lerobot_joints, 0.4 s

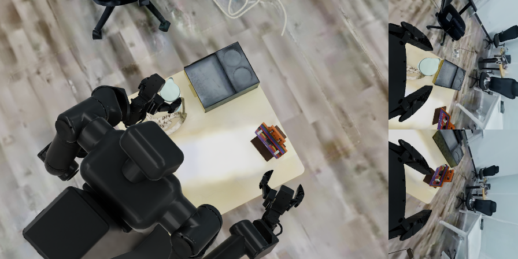R joints 32 -12 -22 -130 -6 38 30, 373 -333 206, 79 21 -58, 27 -96 1, 105. L joints 32 5 3 -162 40 79 38, 303 199 264, 68 4 -73, 7 -100 1, 105. Camera 9 -213 1981, 14 14 -98, 69 -72 0
{"right_j1.pos": 32.5, "right_j2.pos": -12.4, "right_j3.pos": -22.1, "right_j4.pos": -130.3, "right_j5.pos": -5.9, "right_j6.pos": 38.2, "right_j7.pos": 30.5, "right_grip.pos": 100, "left_j1.pos": 32.0, "left_j2.pos": 4.7, "left_j3.pos": 3.0, "left_j4.pos": -161.6, "left_j5.pos": 39.6, "left_j6.pos": 79.3, "left_j7.pos": 38.2, "left_grip.pos": 100}

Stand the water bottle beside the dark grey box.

{"right_j1.pos": 32.5, "right_j2.pos": -12.4, "right_j3.pos": -22.1, "right_j4.pos": -130.3, "right_j5.pos": -5.9, "right_j6.pos": 38.2, "right_j7.pos": 30.5, "right_grip.pos": 100, "left_j1.pos": 34.1, "left_j2.pos": 8.8, "left_j3.pos": 0.8, "left_j4.pos": -156.6, "left_j5.pos": 36.6, "left_j6.pos": 70.8, "left_j7.pos": 36.2, "left_grip.pos": 100}
